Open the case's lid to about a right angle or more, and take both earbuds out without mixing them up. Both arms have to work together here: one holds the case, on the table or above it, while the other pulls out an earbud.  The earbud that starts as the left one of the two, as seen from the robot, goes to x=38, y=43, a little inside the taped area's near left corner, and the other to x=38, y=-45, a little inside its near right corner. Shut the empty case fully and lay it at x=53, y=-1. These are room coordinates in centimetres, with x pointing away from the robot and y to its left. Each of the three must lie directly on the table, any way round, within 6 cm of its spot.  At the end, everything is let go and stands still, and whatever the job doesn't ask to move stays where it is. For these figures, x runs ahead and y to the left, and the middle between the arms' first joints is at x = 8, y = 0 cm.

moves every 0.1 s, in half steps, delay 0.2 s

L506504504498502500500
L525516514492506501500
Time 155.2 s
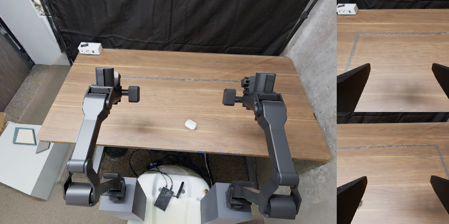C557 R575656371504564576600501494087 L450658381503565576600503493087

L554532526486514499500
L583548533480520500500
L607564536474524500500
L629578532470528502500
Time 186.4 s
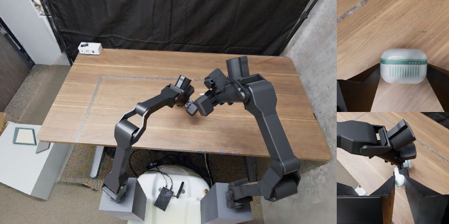C557 R535643359458573553576496565011 L525709401535582544571508430056

L474538496473484516490
L477534494477486514490
L479526494481486512490
L484520495485490509490
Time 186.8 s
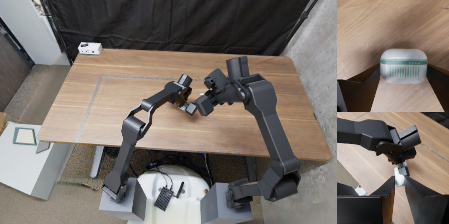C557 R535643359458573553576496565011 L519719400520594529578503438056

L486514497489492507490
L492508499492496505490
L496504498
hold
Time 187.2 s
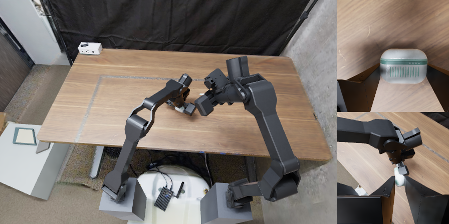C557 R535643359458573553576496565011 L516722400513597522582502443056

hold
hold
hold
hold
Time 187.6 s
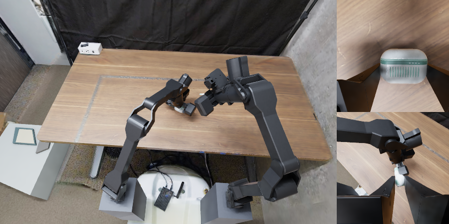C557 R535643359458573553576496565011 L516722400513597521582502443056

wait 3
L500502502
L502506500
L502510500
L500512500
L500512500
L500510498
L500512500
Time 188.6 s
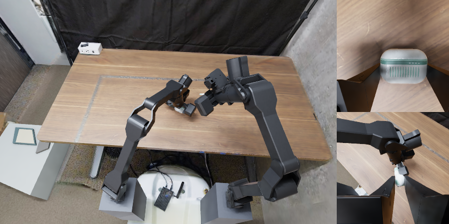C557 R535643359458573553576496565011 L517724400513597521582502443056

L500512500
L500512500
L500512498
L500500500
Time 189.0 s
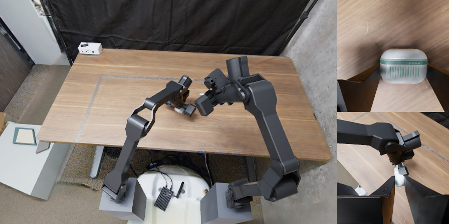C557 R535643359458573553576496565011 L517725400513597522582502443056

L500500500500500500490
hold
L500504498
L500504498500500500521
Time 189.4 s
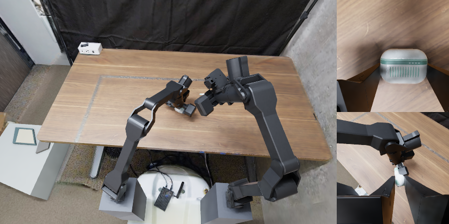C557 R535643359458573553576496565011 L517725400514596523582502443056

L500504498500500500521
L498504500498500500515
L502502498
hold
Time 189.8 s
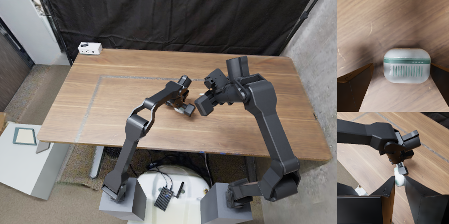C557 R535643359458573553576496565011 L516725400513596523582503443077

hold
hold
L495474490500500500510
L491444485500500500510
L470420474508498495505
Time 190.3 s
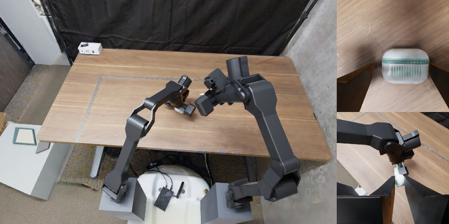C557 R535643359458573553576496565011 L516724399513597522582502443081

L454406472517494489500
L443406468521492486500
L445406466521494488500
L445406464521494488500
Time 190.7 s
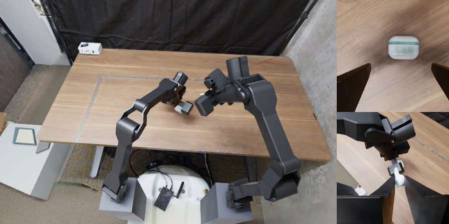C557 R535643359458573553576496565011 L509707394518593531583502445085

L447406466521492488500
L447406466521492486500
L443406466521492488500
L445408464521492488500
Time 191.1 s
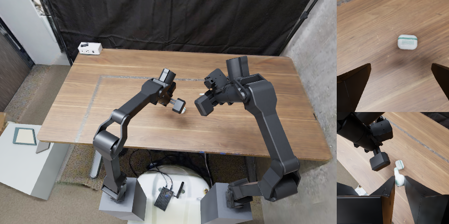C557 R535643359458573553576496565011 L499688387524586545586503449085

L445406464523490488500
L445406464523490488500
L443406464521490490500
L443406464521488490500
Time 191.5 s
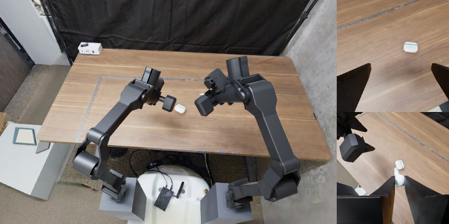C557 R535643359458573553576496565011 L488669380528576559589503455085

L445406464523488490500
L445406464523488490500
L443406464523488490500
L443406462521486492500
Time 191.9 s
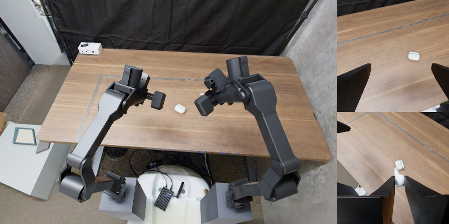C557 R535643359458573553576496565011 L478650373527564572593503462085

L443406462523486492500
L443404462523484492500
L443406462524484494500
L468442476514490497500
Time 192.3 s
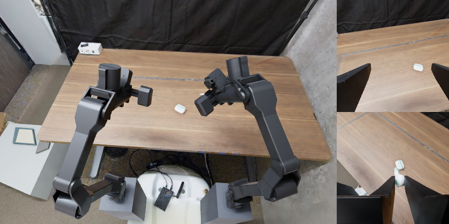C557 R535643359458573553576496565011 L466631366522550583596503472085

L487478491506496500500
hold
hold
hold
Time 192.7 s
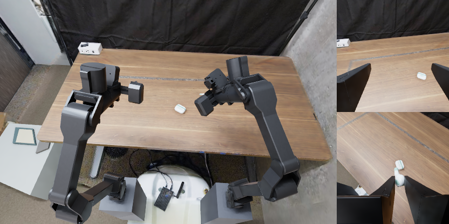C557 R535643359458573553576496565011 L462624363520545587597503476085

R494500504
R482502520500498502500
R459506541502496502500
R437514561504492502500
R412520573506490504500
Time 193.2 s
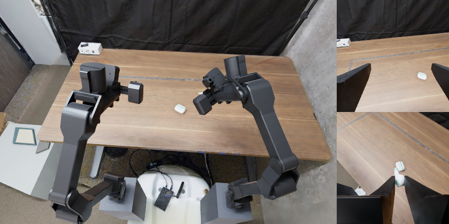C557 R532644362457573553575497566011 L462624363520545587597503476085

R390530583508490505500
R366542583508488505500
R346554579509486507500
R325566566509486509500
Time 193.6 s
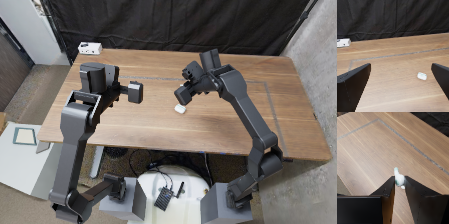C557 R510650379451569553570495571011 L462624363520545587597503476085

R309580551509486509500
R302592530507484509500
R300604506507482511500
R302610484507484513500
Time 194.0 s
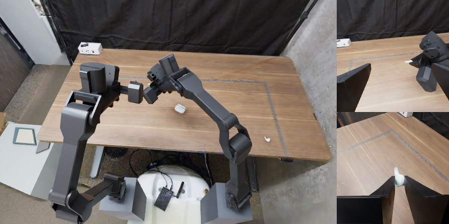C557 R473667389441563551562494578011 L462624363520545587597503476085

R312616463505486514500
R327616444503486514500
R348612434503486512500
R372604428503488512500
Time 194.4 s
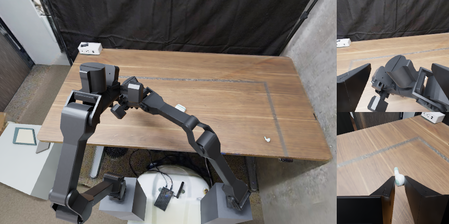C557 R440688384432556547554496584011 L462624363520545587597503476085

R394592428503490510500
R421576438501492508500
R446556452500494506500
R470536470
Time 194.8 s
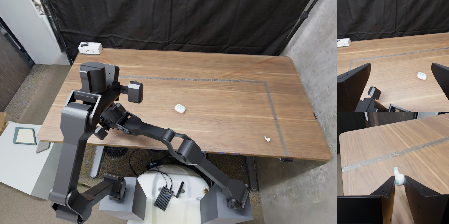C557 R415709369424550541547498588011 L462624363520545587597503476085

R487512489
R496500498
hold
hold
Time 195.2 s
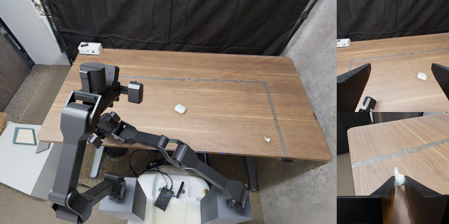C557 R410714364422548540545499589011 L462624363520545587597503476085

hold
R500506500
R500506500
R502512500
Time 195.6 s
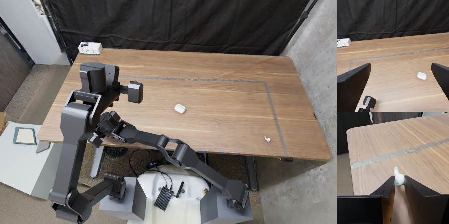C557 R410715364422548540546499589011 L462624363520545587597503476085

R502512500
R500512500
R500510500
R500510500
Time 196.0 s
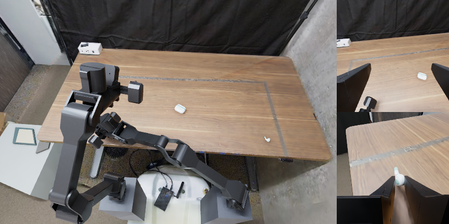C557 R410716364422548540546499589011 L462624363520545587597503476085

R500510500
R500512500
R500512500
R500512500
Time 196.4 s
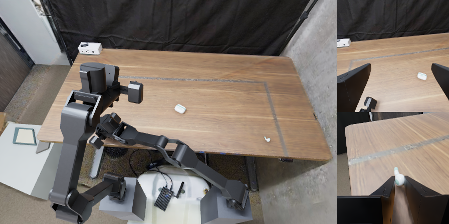C557 R410718364422548540546499589011 L462624363520545587597503476085

R500510500
R500510500
R500510500
R500512500
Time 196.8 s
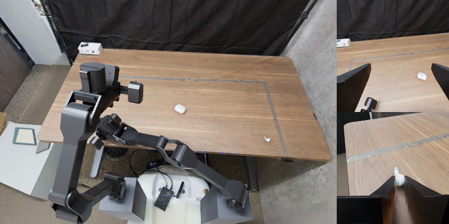C557 R410720364422548540546499589011 L462624363520545587597503476085

R502512500
R502510500
R500510500
R500512500
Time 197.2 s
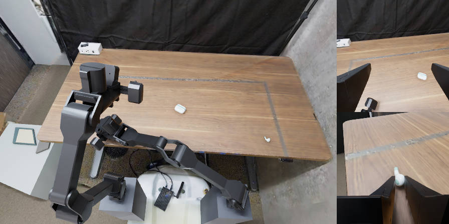C557 R410722364422548540546499589011 L462624363520545587597503476085

R500514500
R500500500
R500500500
hold
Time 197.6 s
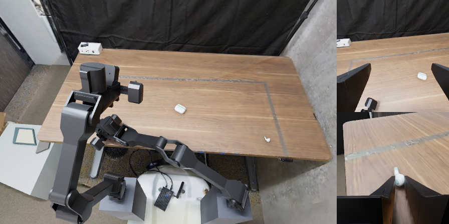C557 R410722364422547541546499589011 L462624363520545587597503476085

hold
R500504500500500500522
R500504500500500500522
R502504500500500500513
